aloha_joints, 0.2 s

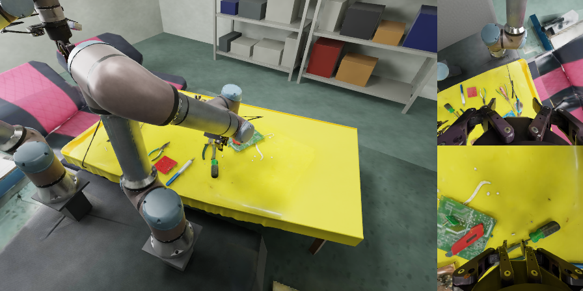R joints 65 -89 128 -129 -82 -105, 444 -297 75, 5 13 -99, -99 15 -3, 36. L joints 68 -115 96 -70 -90 -1, 317 294 412, 0 0 -100, 36 93 0, 87. Camera -277 -577 823, 67 28 -69, 38 -92 0
[1.183, -2.008, 1.668, -1.221, -1.569, -0.010, 1.00, 1.141, -1.545, 2.230, -2.243, -1.435, -1.838, 0.41]

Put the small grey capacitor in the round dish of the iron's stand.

[1.183, -2.008, 1.668, -1.221, -1.569, -0.010, 1.00, 1.171, -1.514, 2.237, -2.283, -1.477, -1.893, 0.41]
